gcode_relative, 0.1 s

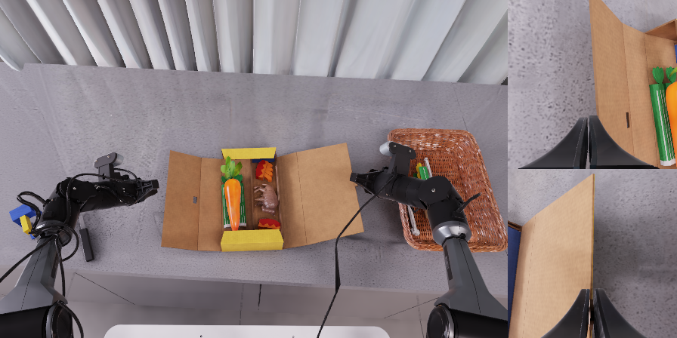R 397 -262 100, 55 41 -73, 4 -88 -47, 2. L 370 239 85, 46 -47 -75, -1 -85 53, 0. Camera -3 -10 854, 49 0 -87, 1 -100 0

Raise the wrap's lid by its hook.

T1 G91 G1 X0.0 Y0.0 Z0.0 A0.0 B0.0 C0.0 S0.0
